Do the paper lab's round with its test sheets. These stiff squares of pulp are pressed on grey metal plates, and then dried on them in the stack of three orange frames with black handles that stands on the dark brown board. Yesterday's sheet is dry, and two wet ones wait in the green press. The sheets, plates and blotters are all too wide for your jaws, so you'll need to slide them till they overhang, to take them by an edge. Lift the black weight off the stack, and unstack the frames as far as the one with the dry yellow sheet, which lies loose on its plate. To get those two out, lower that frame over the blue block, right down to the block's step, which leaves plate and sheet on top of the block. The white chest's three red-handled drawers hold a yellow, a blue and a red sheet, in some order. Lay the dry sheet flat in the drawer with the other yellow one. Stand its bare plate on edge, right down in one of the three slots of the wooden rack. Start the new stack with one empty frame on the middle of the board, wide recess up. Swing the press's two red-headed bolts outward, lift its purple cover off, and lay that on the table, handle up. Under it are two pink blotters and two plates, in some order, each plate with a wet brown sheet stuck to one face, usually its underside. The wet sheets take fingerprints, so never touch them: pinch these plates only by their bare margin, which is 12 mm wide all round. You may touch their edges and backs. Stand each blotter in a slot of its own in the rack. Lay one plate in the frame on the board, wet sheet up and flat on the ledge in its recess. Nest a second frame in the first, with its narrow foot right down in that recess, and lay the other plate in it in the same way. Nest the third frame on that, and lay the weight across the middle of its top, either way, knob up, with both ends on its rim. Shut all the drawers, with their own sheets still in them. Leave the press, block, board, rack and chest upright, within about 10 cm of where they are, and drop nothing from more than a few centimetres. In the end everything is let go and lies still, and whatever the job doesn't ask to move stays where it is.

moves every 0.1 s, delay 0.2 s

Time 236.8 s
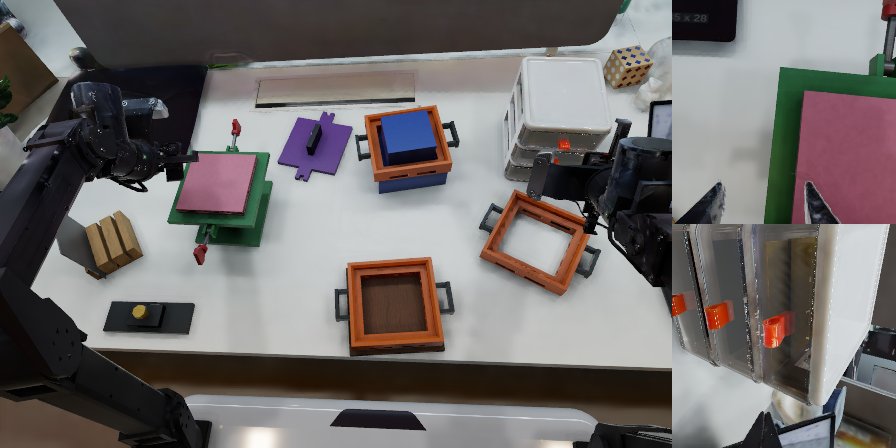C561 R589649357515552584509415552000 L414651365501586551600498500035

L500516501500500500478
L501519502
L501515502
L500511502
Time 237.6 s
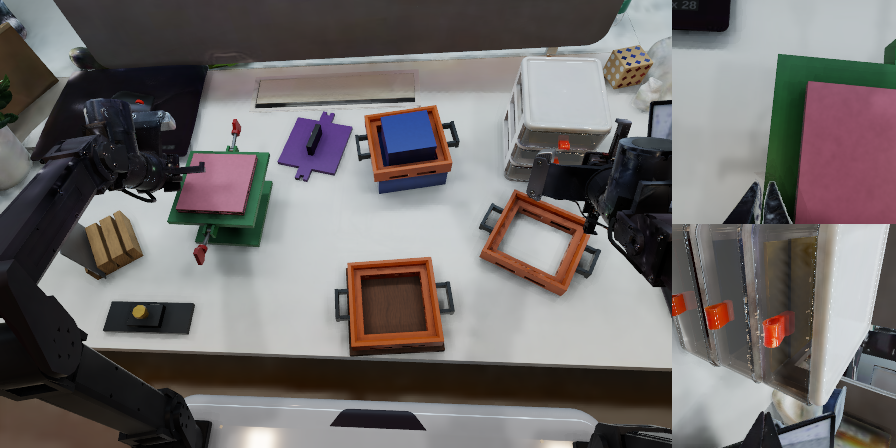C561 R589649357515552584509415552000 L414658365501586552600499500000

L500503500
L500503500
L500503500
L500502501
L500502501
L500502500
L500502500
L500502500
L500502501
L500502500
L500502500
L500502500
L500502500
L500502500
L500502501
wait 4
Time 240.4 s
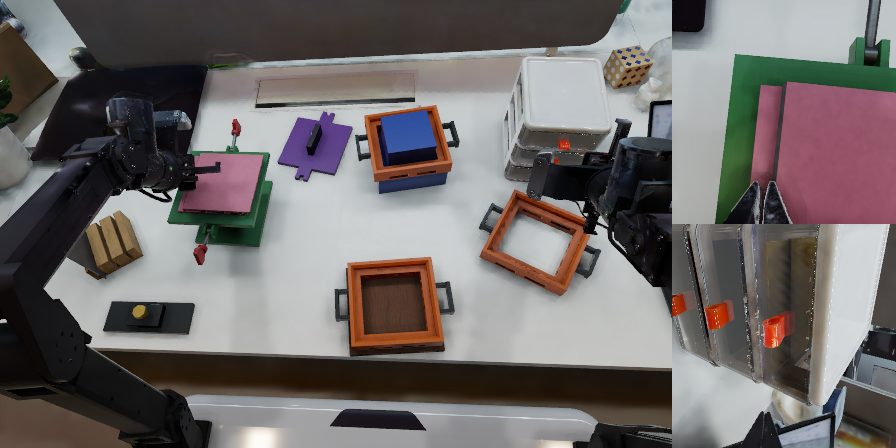C561 R589649357515552584509415552000 L421658365501586552600500500000

L512502496
L508499497
L506497497
L509497496
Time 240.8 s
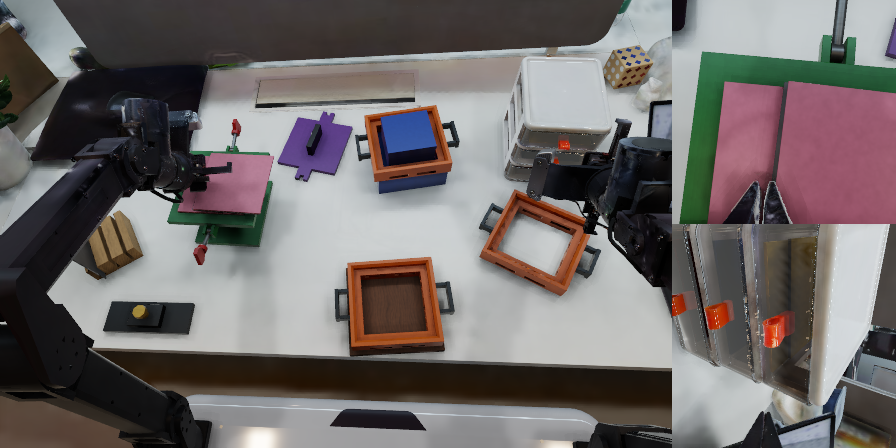C561 R589649357515552584509415552000 L425658364500585552600500500000

L512496497
L514494497
L513493497
L507483497
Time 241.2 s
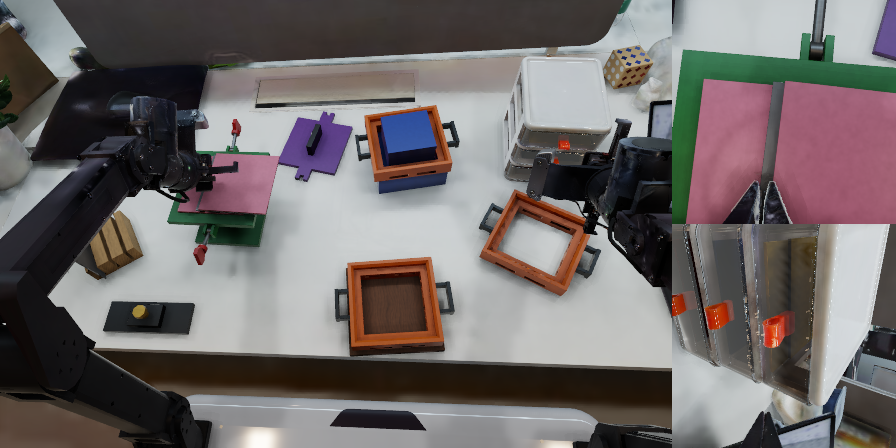C561 R589649357515552584509415552000 L429658364501586551600499499000

L502474497
L490474480
L481481463
L480489459
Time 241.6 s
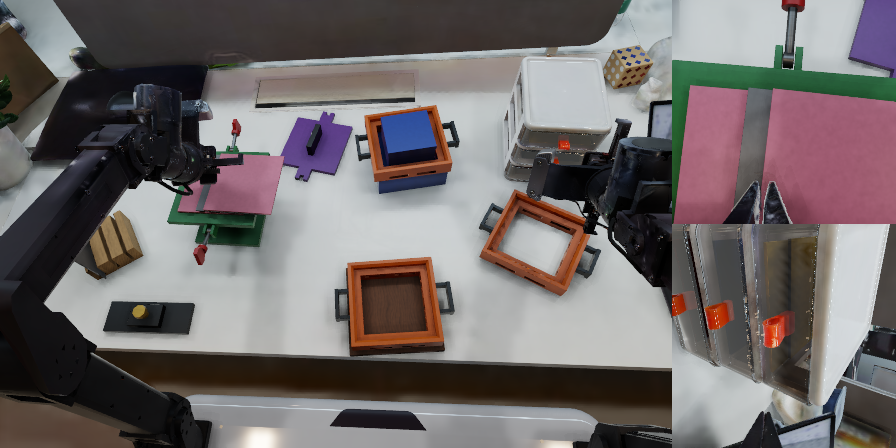C561 R589649357515552584509415552000 L432651363502585552600498499000

L484494465
L490498475
L493499483
L497500491
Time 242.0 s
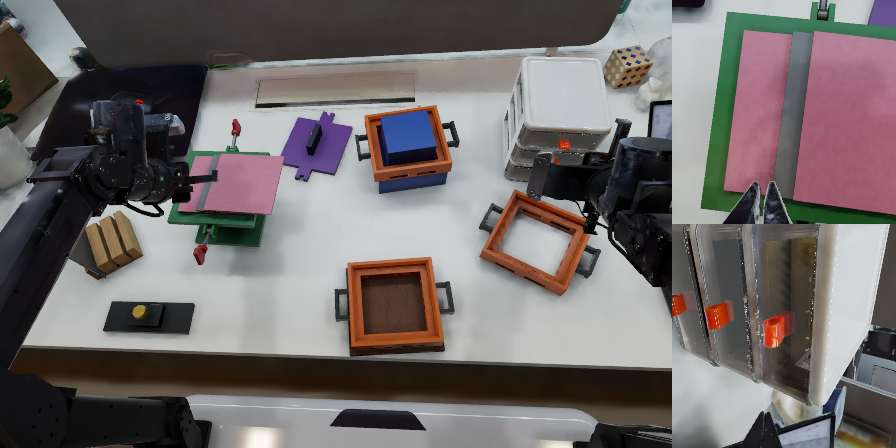C561 R589649357515552584509415552000 L425646350501585552600499501000

L499501495
L500501498
L500501498
L500501498
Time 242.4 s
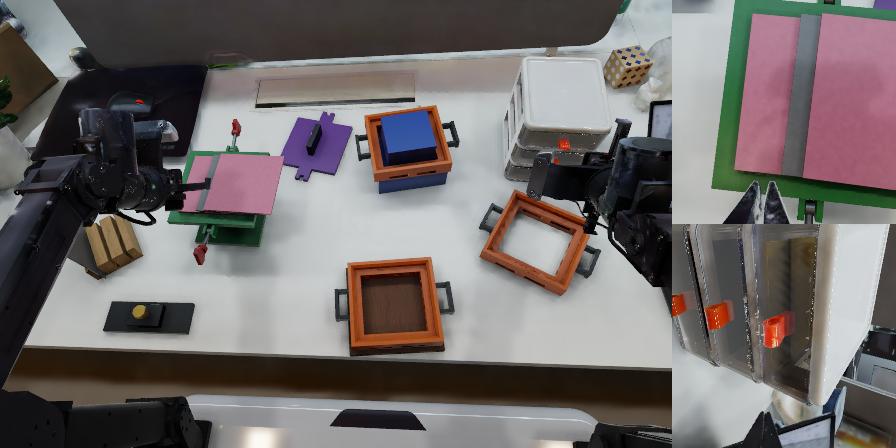C561 R589649357515552584509415552000 L424646347501586552600499500000

L500501498
L499501498
L500501498
L500500498
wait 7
L503501499502497497516
L506502498504494494516
L514502498510489487512
L521501499514485481500
L526500499518481477500
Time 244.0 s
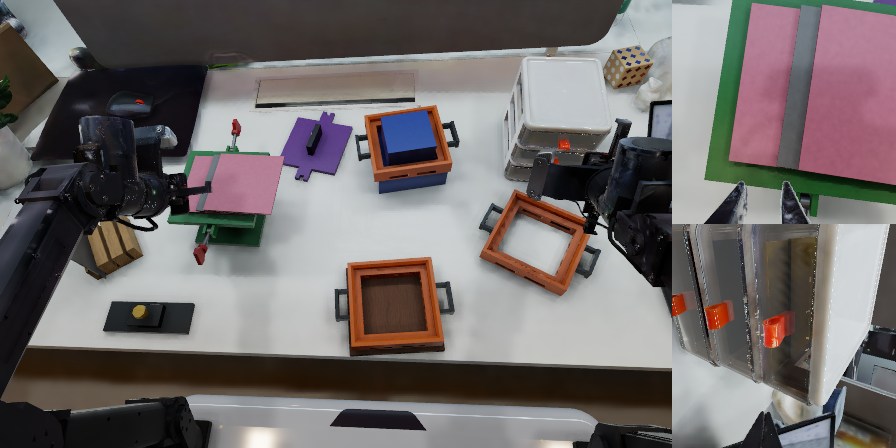C561 R589649357515552584509415552000 L425647346503584554600494504014

L526500500519479475500
L526499500520478474500
L524498500520477474500
L524497500520477474500
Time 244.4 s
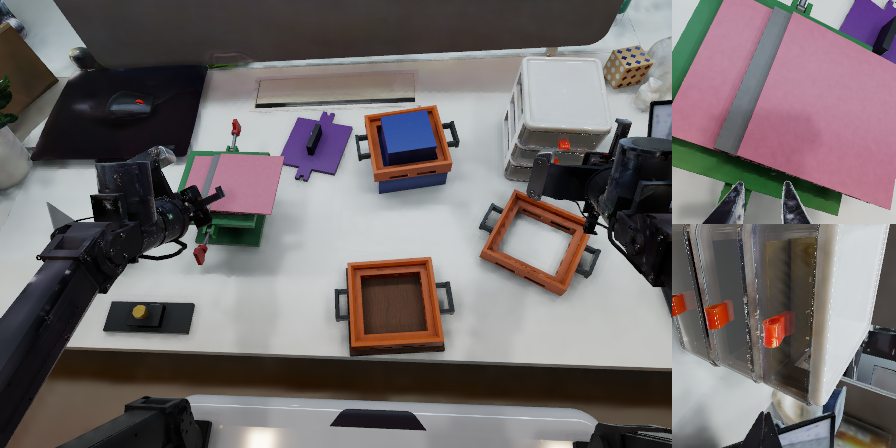C561 R589649357515552584509415552000 L434649343511571569591465521015

L522497500520477474500
L522497499520476474500
L521496499521476473500
L520495498521475473500
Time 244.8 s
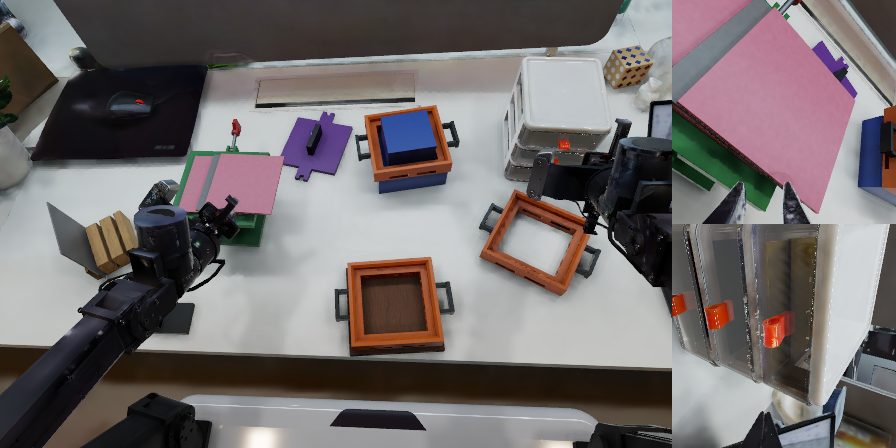C561 R589649357515552584509415552000 L445651340511552585568434531015

L519495497521475473500
L519495496521476473500
L518496496521476473500
L515495496518479475500
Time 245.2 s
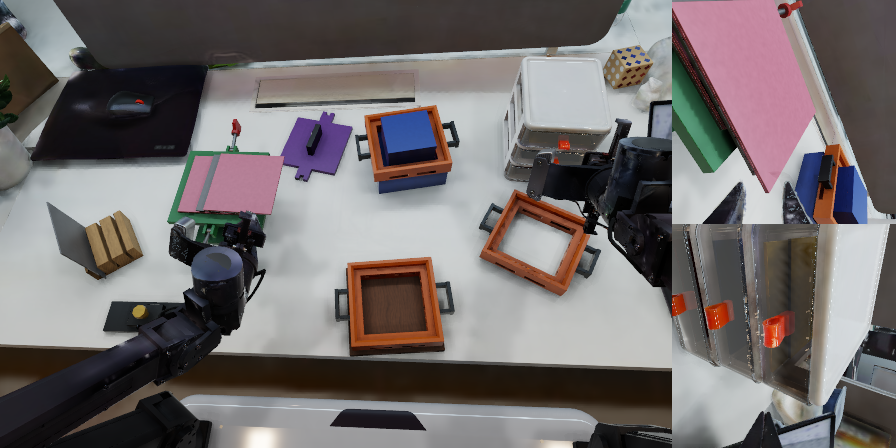C561 R589649357515552584509415552000 L455653338499531595536411529015

L511495496516482478500
L506496497512486484500
L505496497509490488500
L501496498505494493500
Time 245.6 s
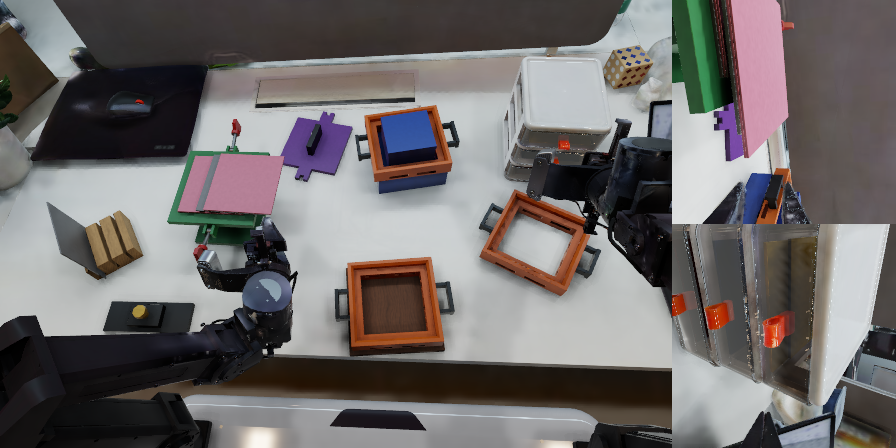C561 R589649357515552584509415552000 L461653336484515597506402516015

L500498499503497496500
hold
hold
hold
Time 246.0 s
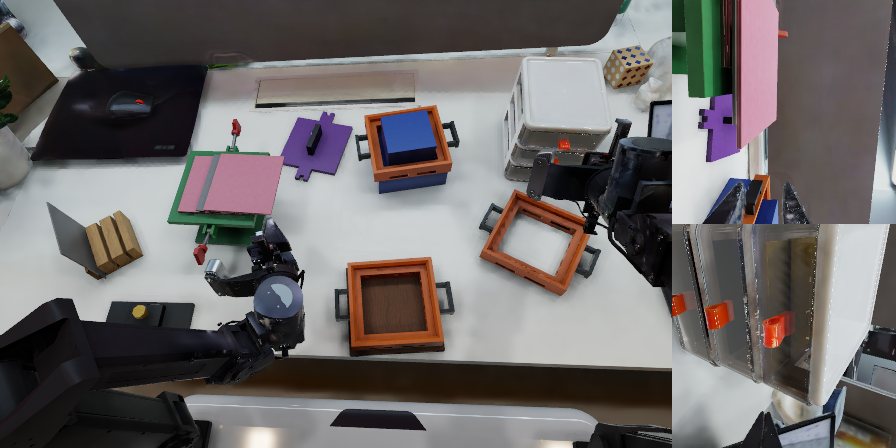C561 R589649357515552584509415552000 L462652336479511597498401511015

hold
hold
hold
hold
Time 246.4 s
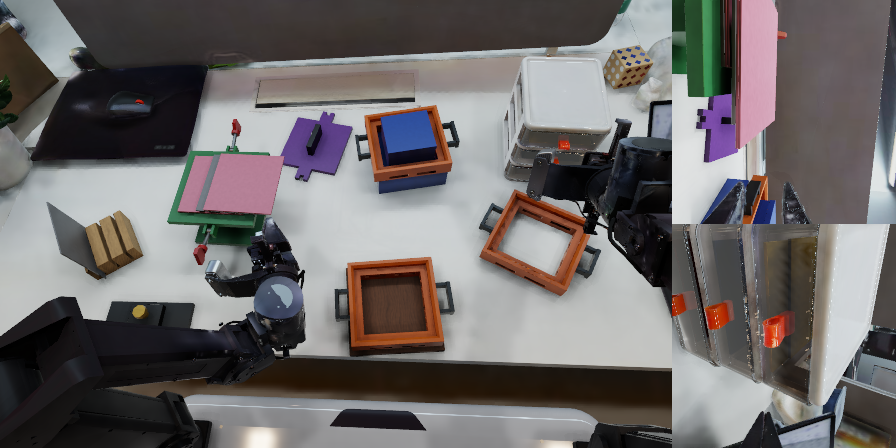C561 R589649357515552584509415552000 L462652336478511597497401510015

L499504504
L498508507
L497513513
L497515517
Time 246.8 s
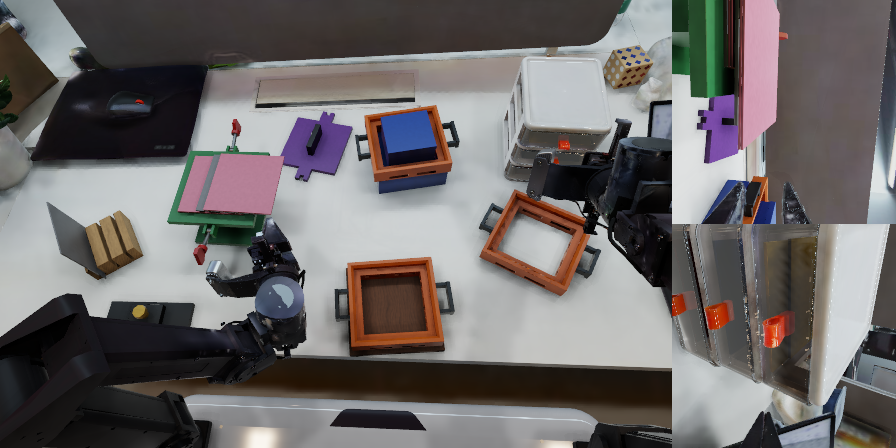C561 R589649357515552584509415552000 L462652336478511597497401510015

L498510517500502501500
L499502516
L499499516
L498500516
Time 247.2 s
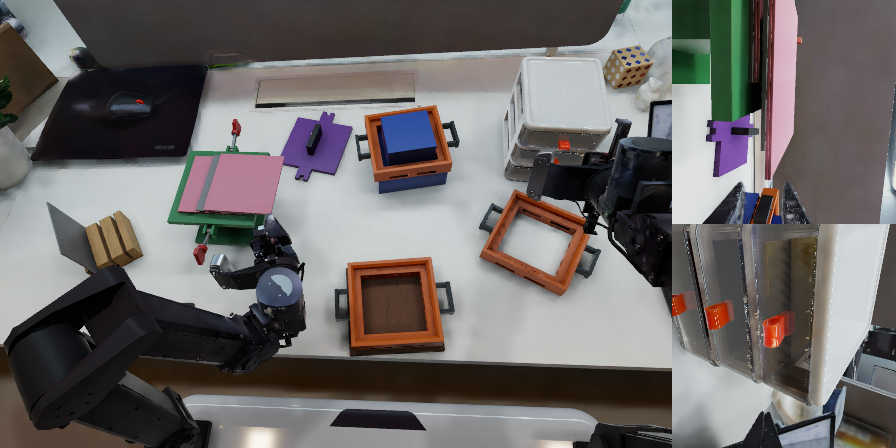C561 R589649357515552584509415552000 L461658342477511597497401511015

L498500513
L499499511
L500500506
L501500503
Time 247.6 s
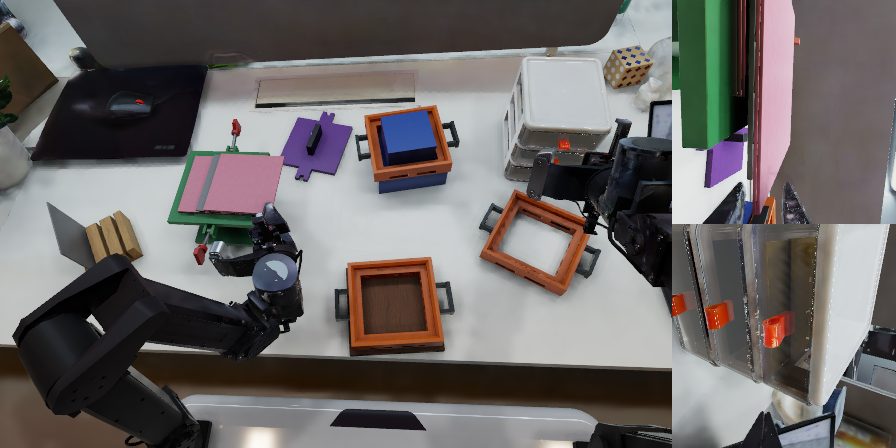C561 R589649357515552584509415552000 L460658347478511597497401510015

hold
hold
hold
hold
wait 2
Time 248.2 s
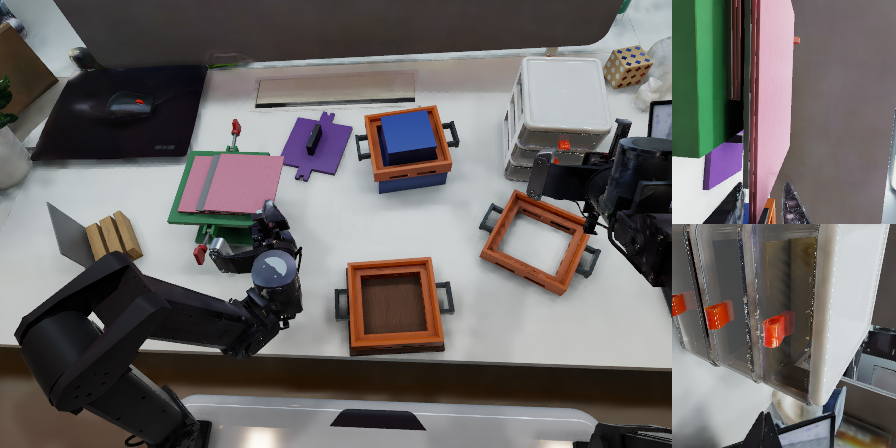C561 R589649357515552584509415552000 L460658348478511597497401511015

hold
L500500500500500500485
L500500500500500500485
L500500500500500500495
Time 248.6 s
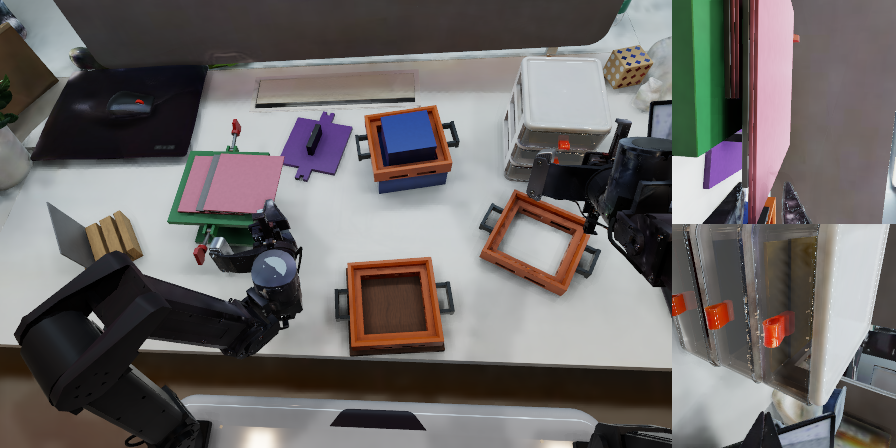C561 R589649357515552584509415552000 L460658348479511597497401511010

hold
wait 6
L500496500
L500491500
L500480500
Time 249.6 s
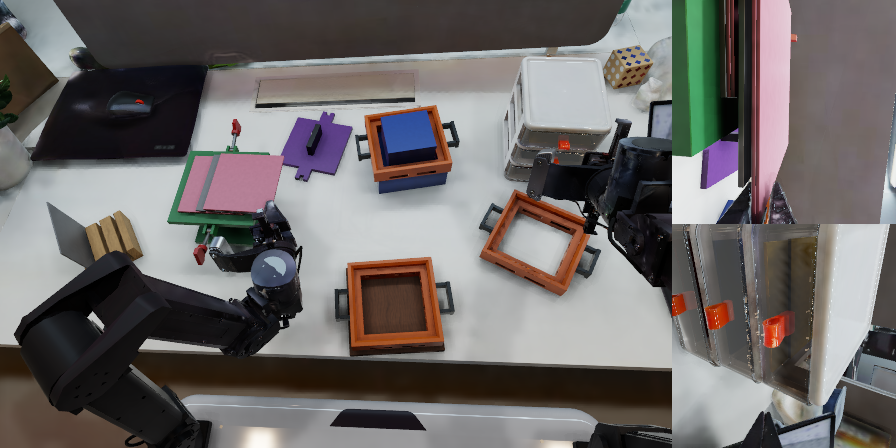C561 R589649357515552584509415552000 L460657348479510597497401510004

L500472500
L486469497494499510497
L473469494488499520498
L463472492481500527498
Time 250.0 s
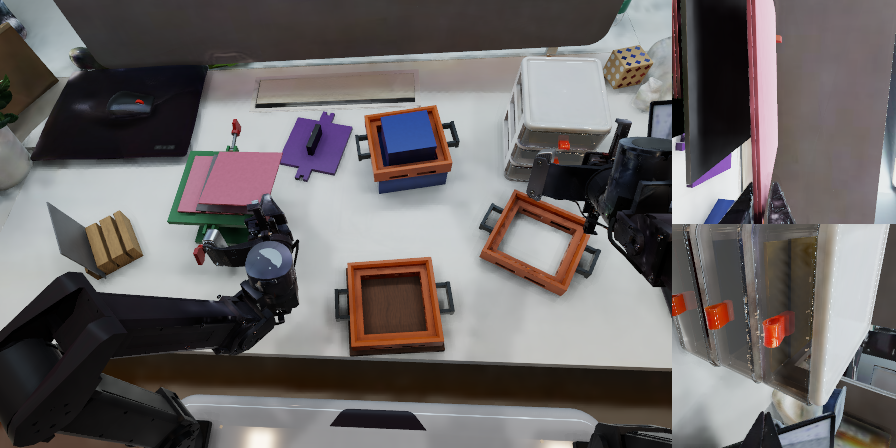C561 R589649357515552584509415552000 L459650348479512597499401512003

L462477491477501529498
L460479490474503529498
L460479489473504527498
L458480489471507524498
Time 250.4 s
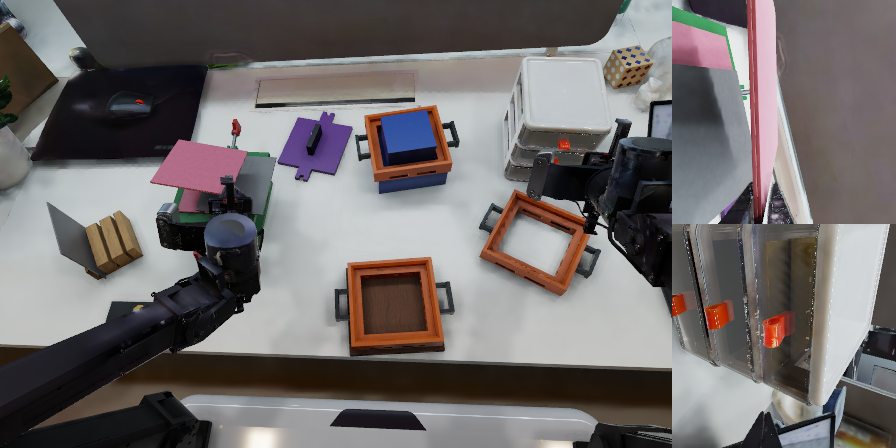C561 R589649357515552584509415552000 L445639346473525593528410532003

L457481488470508522498
L455485487469510519498
L454488487468511518498
L453494487468512516498
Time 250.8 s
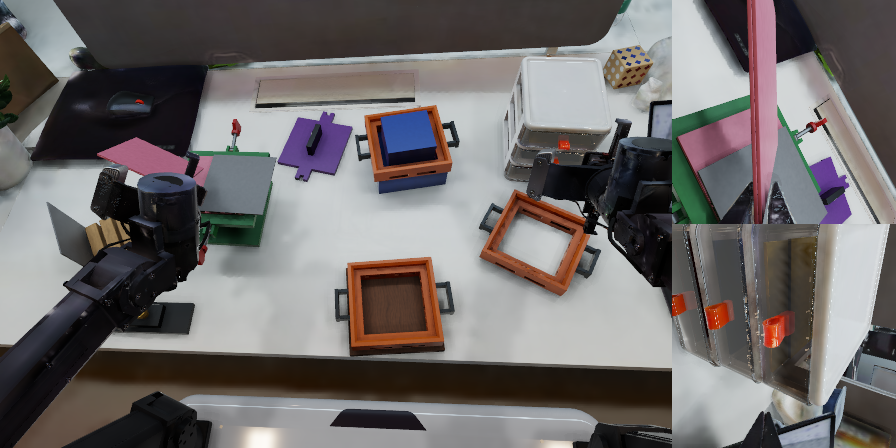C561 R589649357515552584509415552000 L428632343468547582553437557003

L453499487467513514498
L452504486467514512498
L451508487467515510498
L449513486470517503498
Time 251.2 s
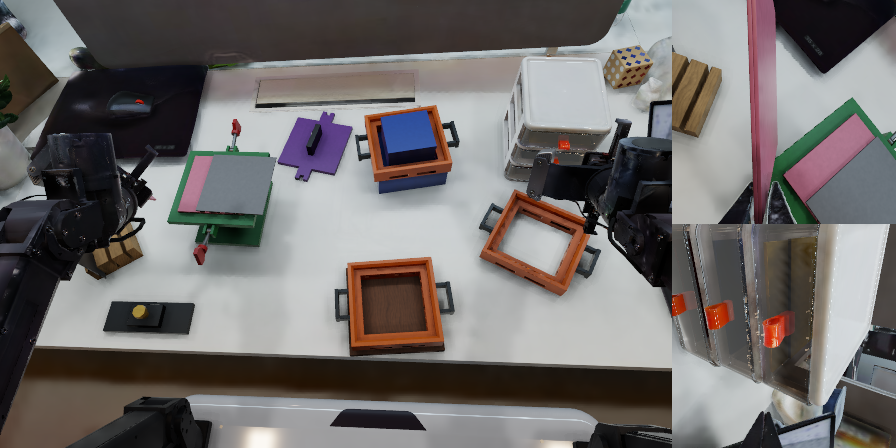C561 R589649357515552584509415552000 L409631338465571561569475568003

L447515487473518496498
L453517489481516492498
L461519492487515490498
L478520496494511493498
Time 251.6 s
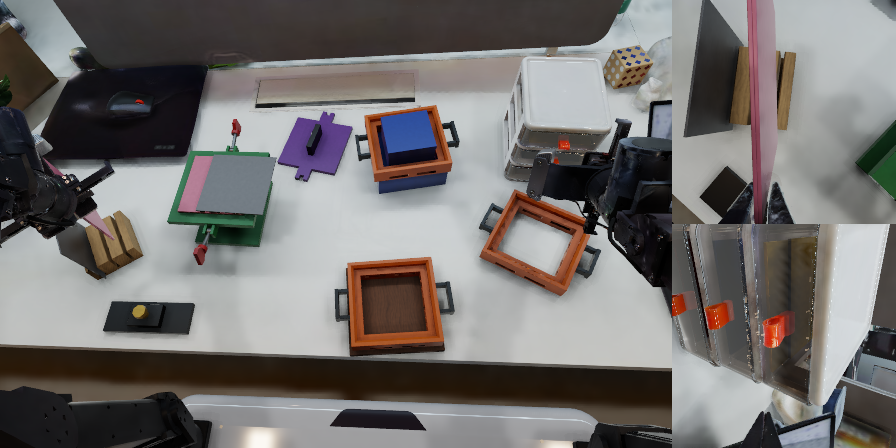C561 R589649357515552584509415552000 L388637333473589536580500560003

L489521500499508497498
L497515504501505500498
L496509506503502502498
L496502506503501503498
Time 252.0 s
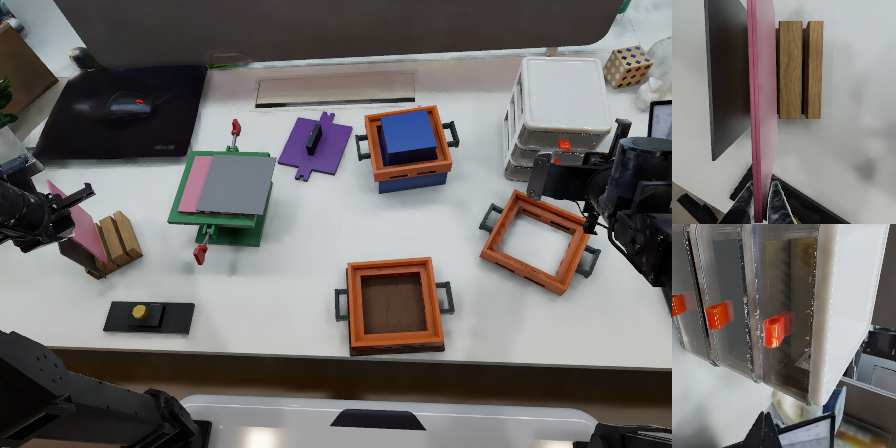C561 R589649357515552584509415552000 L380646330485595528586498552003

L497498505502501502498
L497495505503501502498
L497495504502501502498
L497495504502501502498
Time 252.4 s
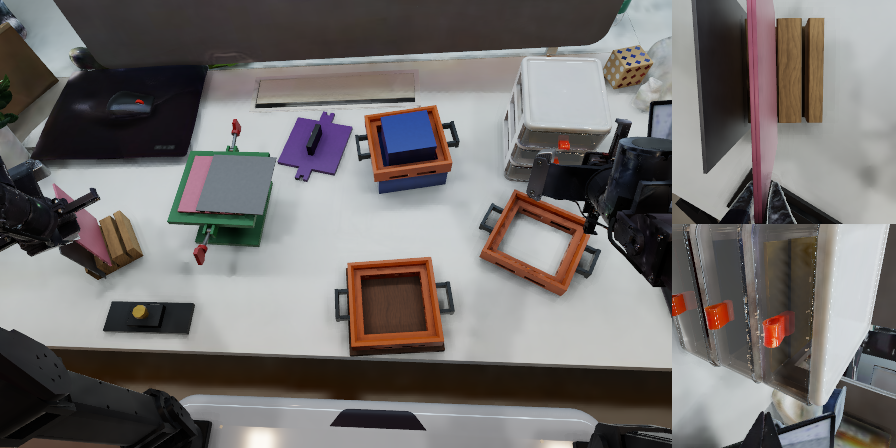C561 R589649357515552584509415552000 L380648331486595528586498551003

L497495504502501502498
L497495504502501502498
L498495504502501502498
L498497503
L498497502
L499497502
L499498502
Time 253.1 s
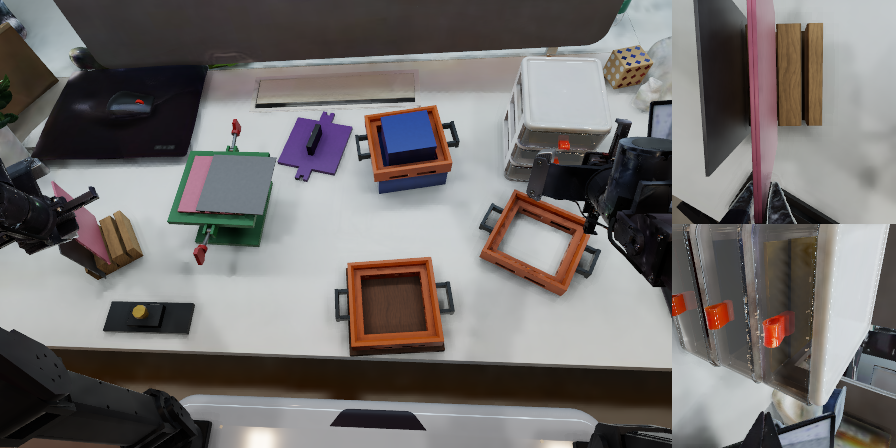C561 R589649357515552584509415552000 L380648331485595529586498551003

L499498502
L499498502
L499498502
L499498502
L499498502
L499498501
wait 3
L500502500
L500505501
L500507500
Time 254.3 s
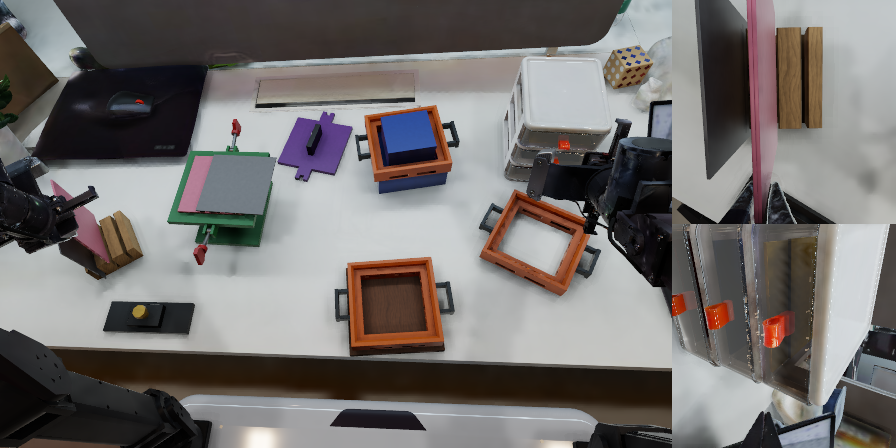C561 R589649357515552584509415552000 L379647332485594530586498550003

L500508499500500501498
L500509499
L500509500
L500507501
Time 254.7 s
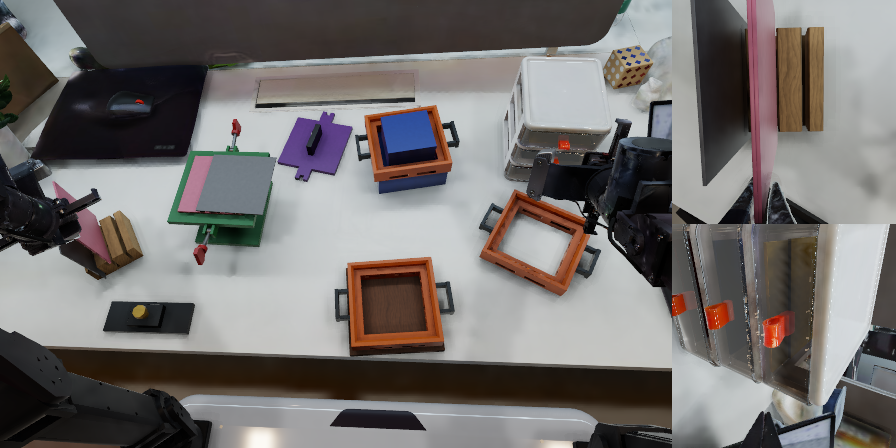C561 R589649357515552584509415552000 L379650332484594530586498550003

L500508500
L500509499
L500509499
L500507500
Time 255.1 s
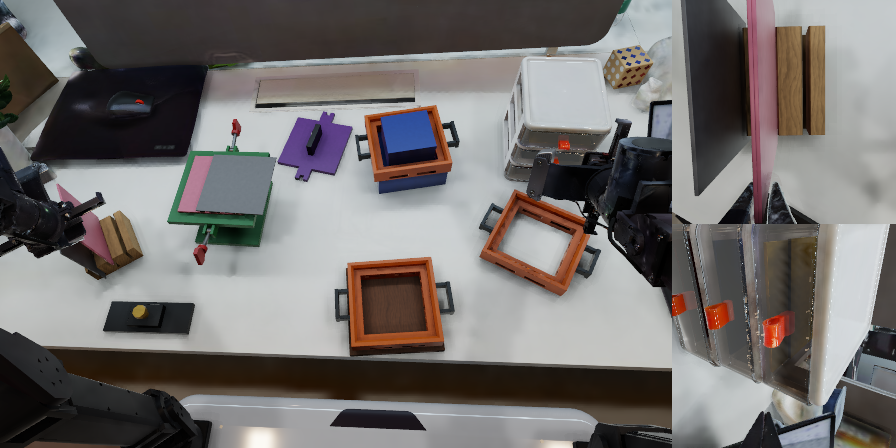C561 R589649357515552584509415552000 L379652332484594531586499550003

L500508500
L500509499
L500509499
L500507500
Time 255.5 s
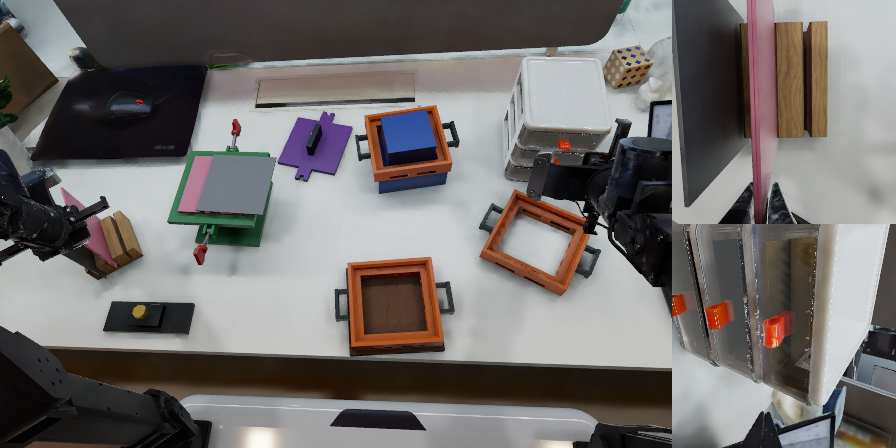C561 R589649357515552584509415552000 L379654332484594531587499550003

L500508500
L500509500
L500507499
L500504499
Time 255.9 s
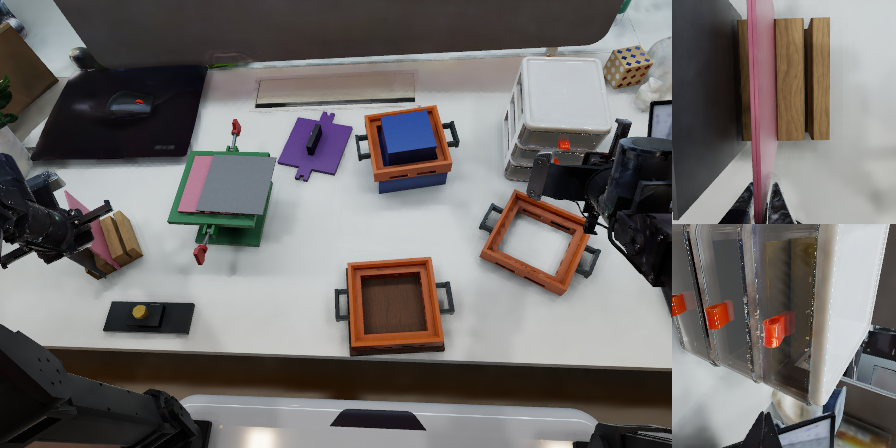C561 R589649357515552584509415552000 L379657332484594531587499550003

L500503500
L500503500
L500503500
L500503500
L500503500
L500503500
L500500500
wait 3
R500500500500501500516 L500500500500500500514
R500500500500501499516 L500500500500500500513
R500500500500501500512 L500501499500500500510
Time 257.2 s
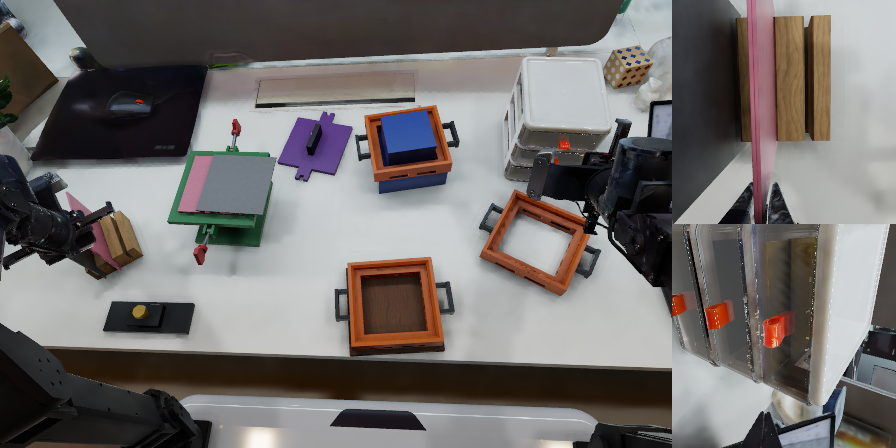C561 R589649357515552584509415552002 L379658332483594531587499550004

L501501499
hold
hold
hold
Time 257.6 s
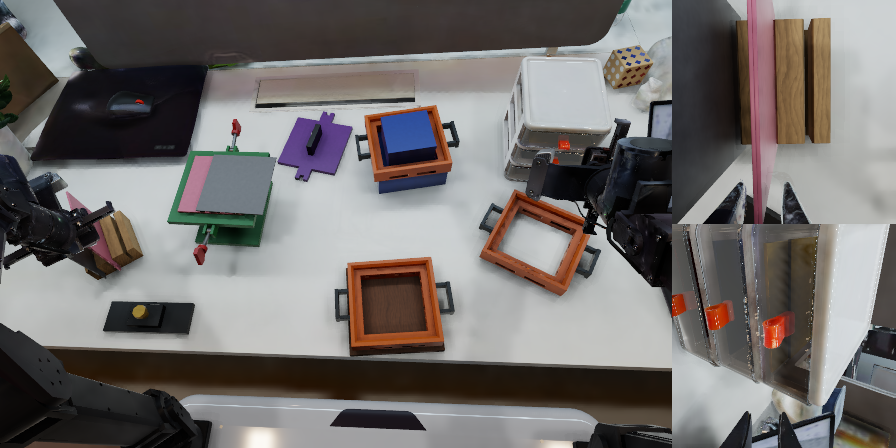C561 R589649357516552584509415552015 L379658332483593531587499550014

R492501500501497500500 L501496497
R484501500502494501500 L502492496
R469501500503488502500 L504481493
R458499500505483503500 L505471492
R440499501507476505500 L506470492
R428499500508472506500 L505475492
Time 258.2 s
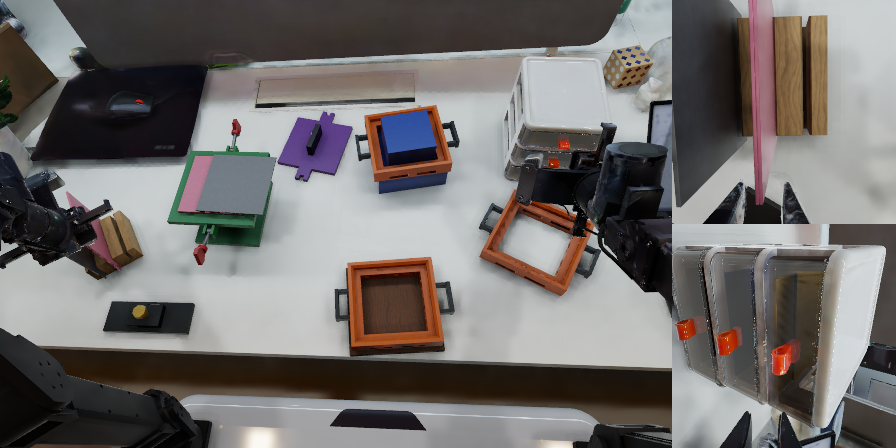C561 R582650357508551586507414551015 L380654331483594531587499550014

R420499500509468506500 L504484493
R418500499510468506500 L503488495
R418500499511468507500 L502494496
R418499498511468507500 L501496498
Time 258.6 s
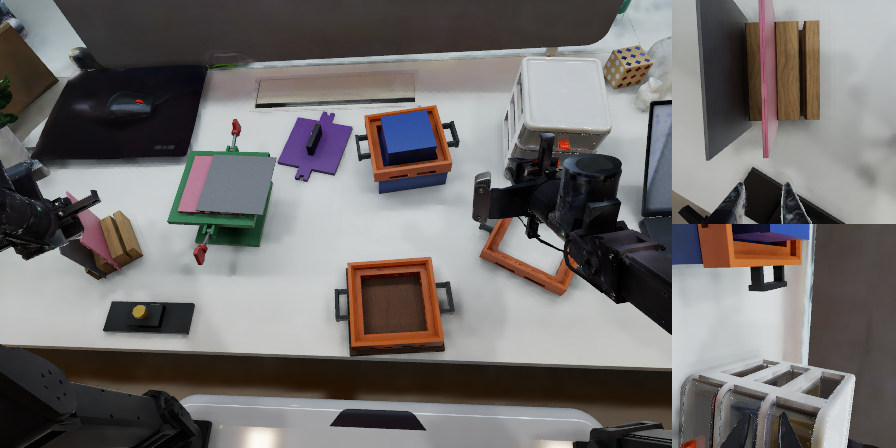C561 R555651358474543587497410543015 L381646329483594531587499550014

R419497498511467507500 L500498498
R418494498512467507500 L500498499
R419494497512467507500 L500498499
R419496495511467507500 L500498499
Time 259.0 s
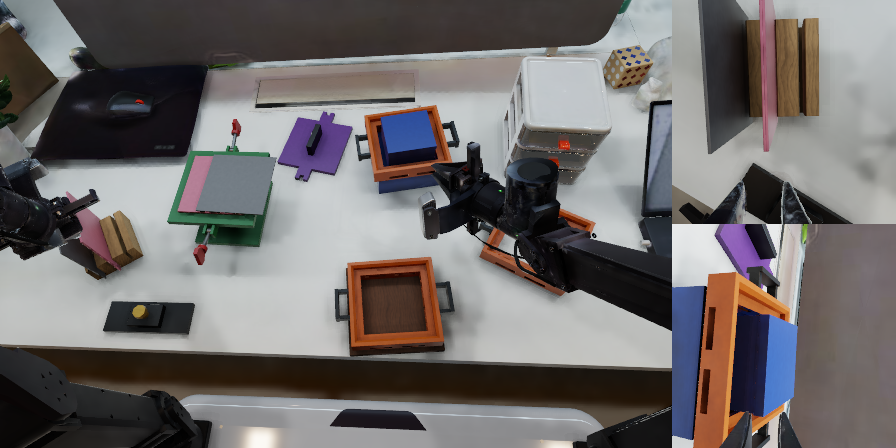C561 R529653358442532575491406533015 L382645329483594531587499550014

R422497494511468507500 L500498499
R424497493511469507500 L500498499
R433498493509472506500
R441498493508475505500
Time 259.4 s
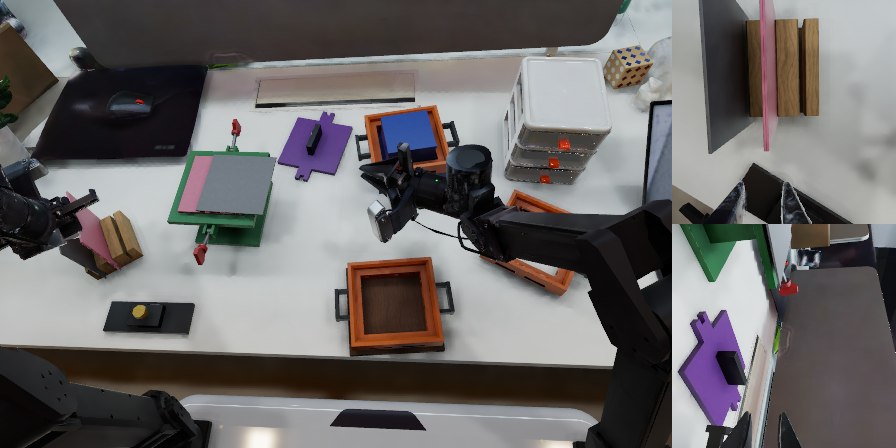C561 R495653359412516545490402515015 L382645329483594531587499550014

R457499495506481504500
R467501495505485503500
R477501496503489502500
R481501496503491501500
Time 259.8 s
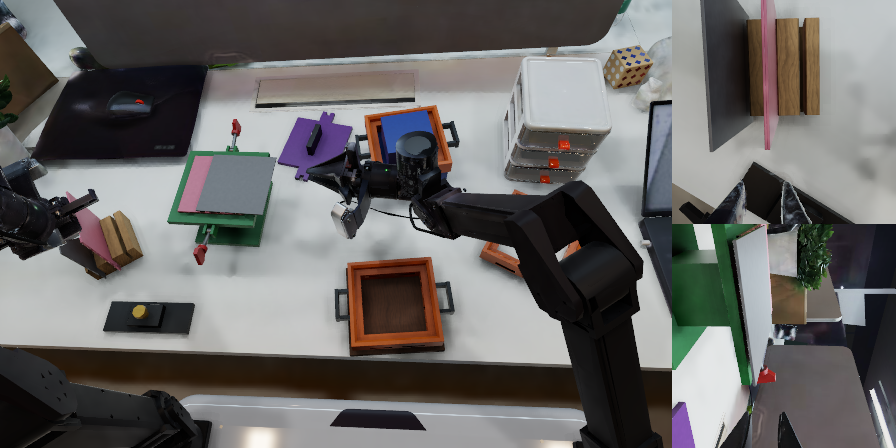C561 R476652358403507522494400504015 L382645329483594531587499550014

R489501496502494500500
R495501497501497500500
R499501498
hold
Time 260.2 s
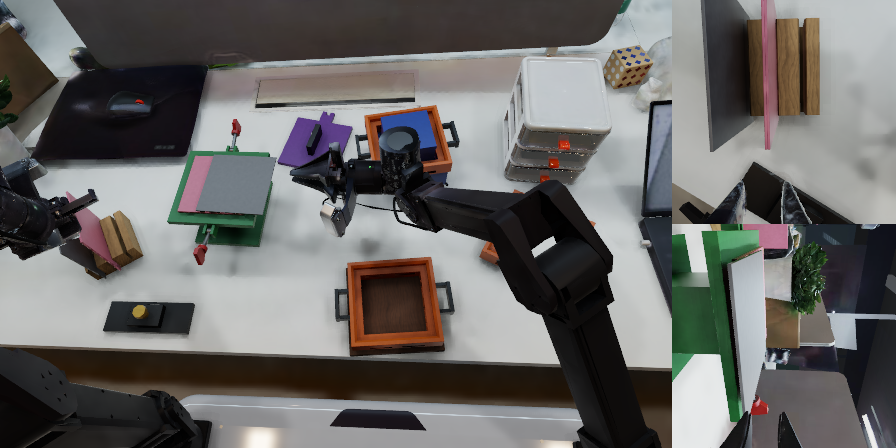C561 R468653358401504512496400500015 L382645329483594531587499550014

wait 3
R496504498
R492507498
R486513498500501500500
R482515500
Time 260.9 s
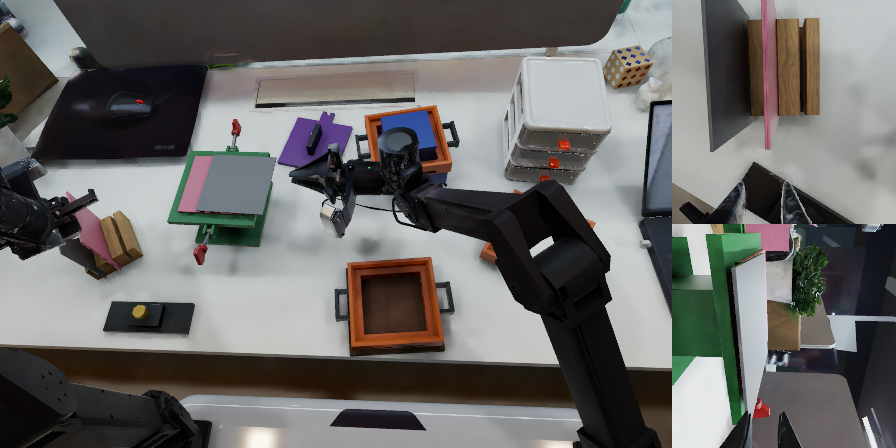C561 R468653358401504511496400500015 L382645329483594531587499550014

R482510502
R484504503
R485499504
R485500503
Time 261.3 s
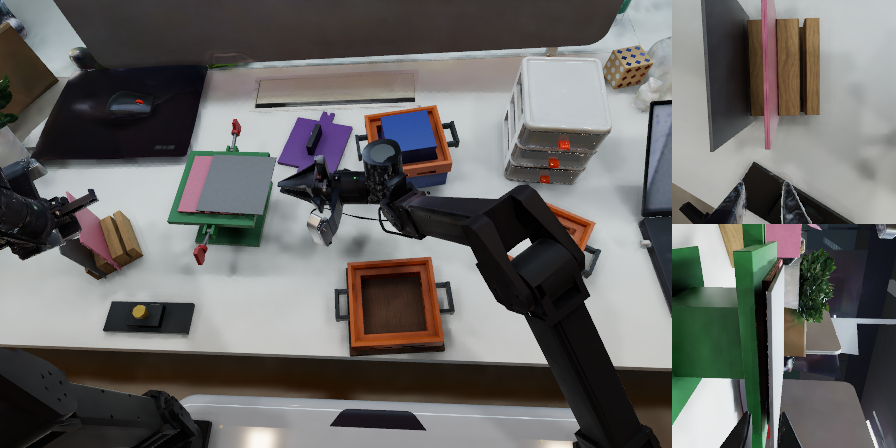C561 R461658357401504510496400499015 L382645329483594531587499550014

R488503502
R490503502
R495502503
R498501503
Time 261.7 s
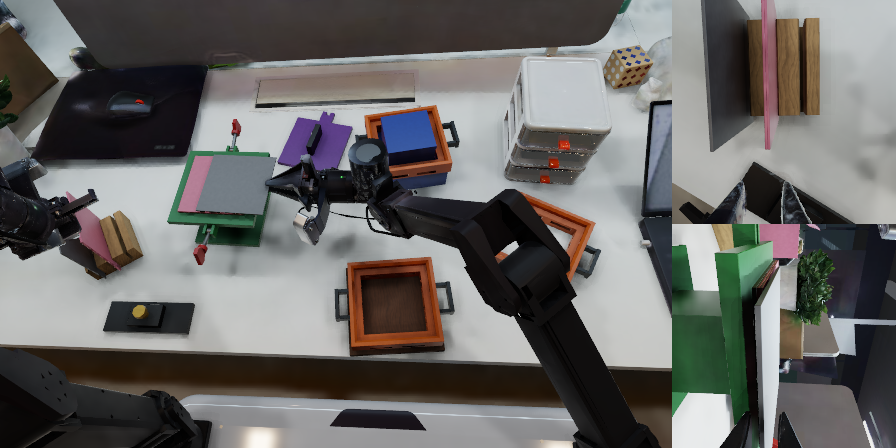C561 R456658357401504510496400498015 L382645329483594531587499550014

R500501502
R500501502
R500501502
R500502502
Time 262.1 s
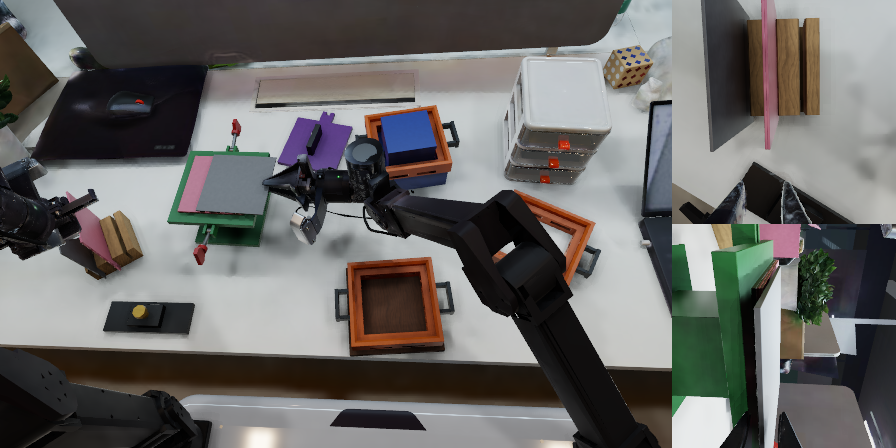C561 R455658358401504510496400499015 L382645329483594531587499550014

R500501502
R500501502
hold
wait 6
R500500500500501501484
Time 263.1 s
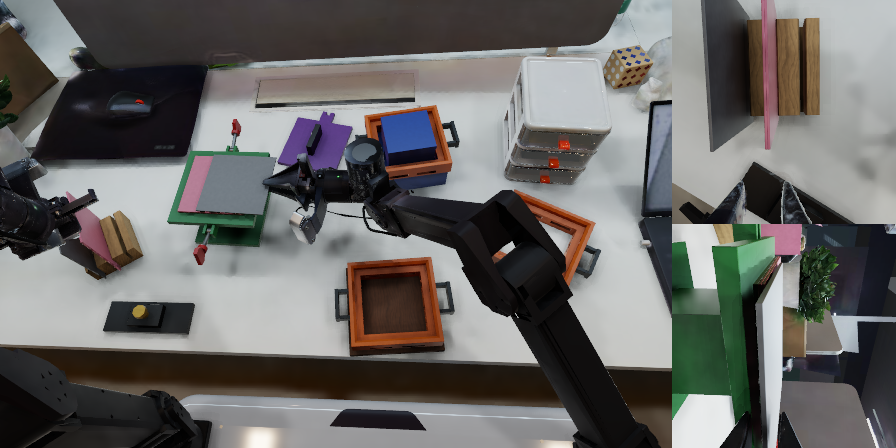C561 R455659358401505511495400500015 L382645329483594531587499550014

R500500500500501501484
R500500499501500500495
hold
hold
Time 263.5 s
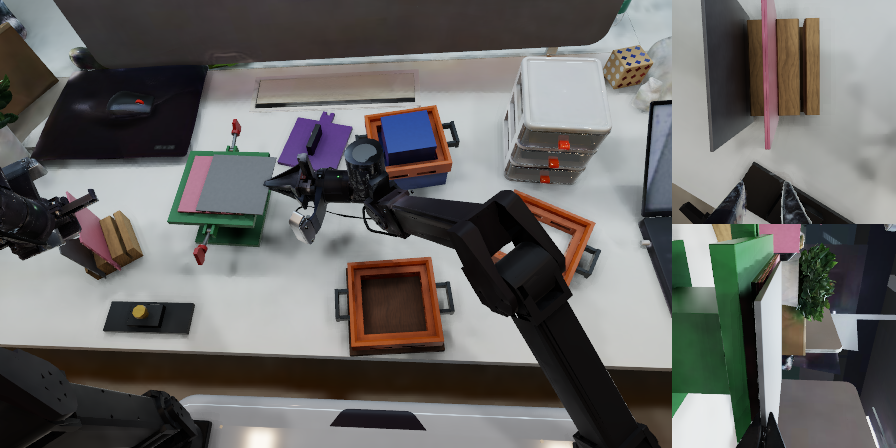C561 R455658358401504512496400500003 L382645329483594531587499550014

hold
R501495499
R501490499
R501478499
R501468499500500501498
R516460487490501500498
R531459476480503499498
